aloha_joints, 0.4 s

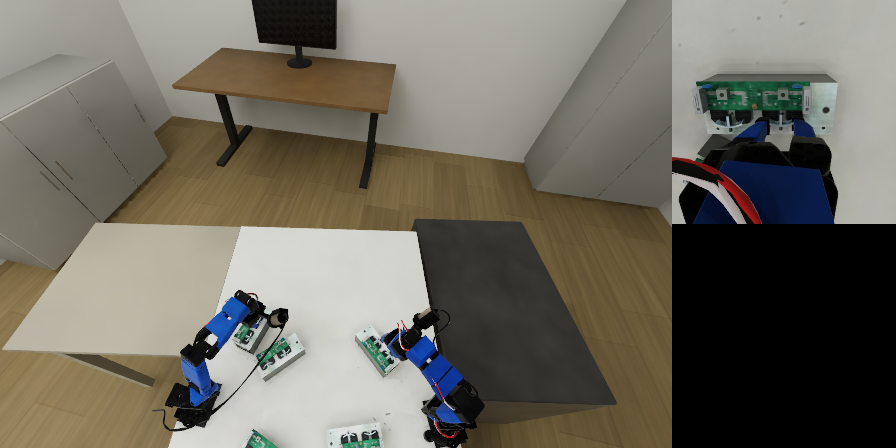R joints 60 -12 5 87 1, 149 -171 107, 11 11 -99, -75 -64 -16, 31. L joints -70 18 -18 90 10, 209 200 69, -1 1 -100, 94 -33 -1, 24. Camera -80 -37 876, 64 3 -77, 7 -100 1
[-1.229, 0.313, -0.310, 1.576, 0.171, 0.21, 1.051, -0.204, 0.094, 1.527, 0.020, 0.27]

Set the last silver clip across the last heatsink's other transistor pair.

[-1.227, 0.324, -0.327, 1.580, 0.172, 0.35, 1.051, -0.204, 0.094, 1.527, 0.020, 0.27]
